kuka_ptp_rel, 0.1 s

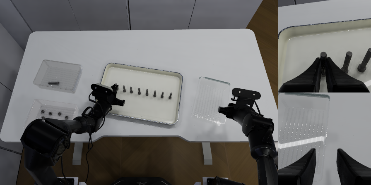R joints -12 67 -39 5 33 -5, 279 -356 121, 56 -12 -82, -21 -98 0, 29. L joints -27 107 -36 -7 -44 1, 409 113 44, 86 -32 -39, -35 -94 -1, 6. Camera -14 -14 869, 44 2 -90, 1 -100 -2

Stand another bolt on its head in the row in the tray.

R: GRIP(29.7)
L: PTP_REL {A1 -0.24, A2 -0.15, A3 0.11, A4 -0.69, A5 -0.41, A6 0.49}
L: GRIP(0.0)
